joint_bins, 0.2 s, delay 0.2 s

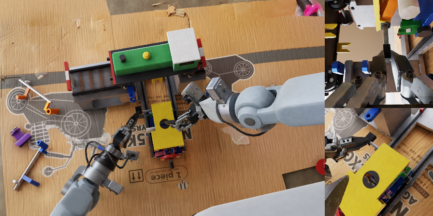R joints -3 47 -88 95 83 -2 9, 390 -32 133, 32 57 -76, 68 -69 -25, 100. L joints 48 -71 42 -26 58 -10 -70, 418 74 75, 71 -70 0, 0 0 -100, 9. Camera 110 65 1206, 26 -6 -96, -22 -98 0

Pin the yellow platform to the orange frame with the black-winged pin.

128 128 128 128 128 128 128 254 128 127 128 127 128 129 130 0
